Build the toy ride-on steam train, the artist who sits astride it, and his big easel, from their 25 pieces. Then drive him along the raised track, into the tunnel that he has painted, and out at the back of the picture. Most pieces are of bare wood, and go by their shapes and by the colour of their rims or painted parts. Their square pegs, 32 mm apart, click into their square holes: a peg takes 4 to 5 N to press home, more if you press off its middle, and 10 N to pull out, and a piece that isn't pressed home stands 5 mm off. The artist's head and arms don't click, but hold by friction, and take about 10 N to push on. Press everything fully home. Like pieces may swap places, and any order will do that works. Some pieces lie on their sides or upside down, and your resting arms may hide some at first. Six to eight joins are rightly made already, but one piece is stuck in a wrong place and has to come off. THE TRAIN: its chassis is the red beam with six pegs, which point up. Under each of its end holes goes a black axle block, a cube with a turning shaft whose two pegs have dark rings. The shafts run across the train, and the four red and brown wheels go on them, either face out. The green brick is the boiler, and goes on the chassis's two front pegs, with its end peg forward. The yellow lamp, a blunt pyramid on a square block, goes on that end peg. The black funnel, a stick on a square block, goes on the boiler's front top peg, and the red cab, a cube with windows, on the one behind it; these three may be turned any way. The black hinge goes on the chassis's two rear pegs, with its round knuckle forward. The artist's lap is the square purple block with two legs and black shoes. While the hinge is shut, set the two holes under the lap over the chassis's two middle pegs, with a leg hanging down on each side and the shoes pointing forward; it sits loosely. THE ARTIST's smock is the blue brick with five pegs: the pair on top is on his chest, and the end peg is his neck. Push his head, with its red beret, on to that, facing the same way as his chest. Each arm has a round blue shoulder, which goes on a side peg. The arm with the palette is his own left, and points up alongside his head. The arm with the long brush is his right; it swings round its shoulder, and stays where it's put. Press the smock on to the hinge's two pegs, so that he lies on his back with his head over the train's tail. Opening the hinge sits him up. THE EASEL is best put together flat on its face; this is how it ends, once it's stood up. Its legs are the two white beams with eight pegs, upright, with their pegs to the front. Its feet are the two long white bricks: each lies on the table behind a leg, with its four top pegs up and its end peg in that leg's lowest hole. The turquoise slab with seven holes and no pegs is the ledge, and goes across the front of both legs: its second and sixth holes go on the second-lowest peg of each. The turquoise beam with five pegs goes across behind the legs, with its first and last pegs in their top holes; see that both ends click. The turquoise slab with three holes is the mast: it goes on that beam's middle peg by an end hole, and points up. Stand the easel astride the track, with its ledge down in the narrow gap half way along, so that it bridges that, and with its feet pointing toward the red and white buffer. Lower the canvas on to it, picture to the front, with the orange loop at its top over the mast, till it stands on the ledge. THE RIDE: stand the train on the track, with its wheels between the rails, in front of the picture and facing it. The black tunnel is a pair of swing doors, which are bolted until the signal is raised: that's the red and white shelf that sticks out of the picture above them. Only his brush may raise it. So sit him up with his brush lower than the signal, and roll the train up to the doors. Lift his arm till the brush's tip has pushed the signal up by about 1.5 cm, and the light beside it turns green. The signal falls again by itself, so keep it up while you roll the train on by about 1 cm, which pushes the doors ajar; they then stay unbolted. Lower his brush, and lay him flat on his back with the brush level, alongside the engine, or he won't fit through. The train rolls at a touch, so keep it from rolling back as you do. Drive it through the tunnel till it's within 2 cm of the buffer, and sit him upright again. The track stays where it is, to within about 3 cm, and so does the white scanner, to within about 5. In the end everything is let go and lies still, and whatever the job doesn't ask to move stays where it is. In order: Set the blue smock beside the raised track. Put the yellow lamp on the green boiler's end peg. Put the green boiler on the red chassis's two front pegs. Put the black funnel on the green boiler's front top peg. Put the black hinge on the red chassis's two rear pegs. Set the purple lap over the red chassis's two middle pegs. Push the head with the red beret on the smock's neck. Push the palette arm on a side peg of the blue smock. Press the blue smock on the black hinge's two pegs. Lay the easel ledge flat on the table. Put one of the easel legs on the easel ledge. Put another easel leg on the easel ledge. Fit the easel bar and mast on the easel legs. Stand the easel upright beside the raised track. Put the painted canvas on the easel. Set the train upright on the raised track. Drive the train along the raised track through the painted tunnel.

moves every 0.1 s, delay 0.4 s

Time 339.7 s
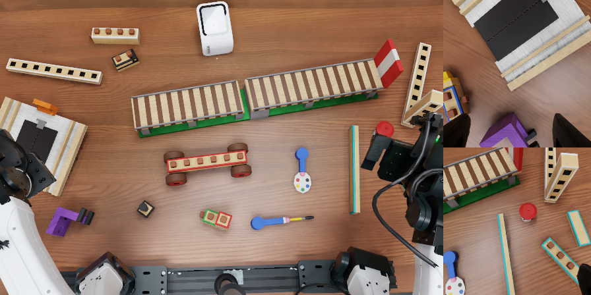C571 R585664307518572567596501472103 L402682292472592528577504564058

R501491500503500498500 L483525477492492490500
R501491500503500498500 L484525474492492490500
R501491500503500498500 L486524475493492490500
R502491500503500498500 L489524474494492489500
R502491500503500498500 L490523474495492489500
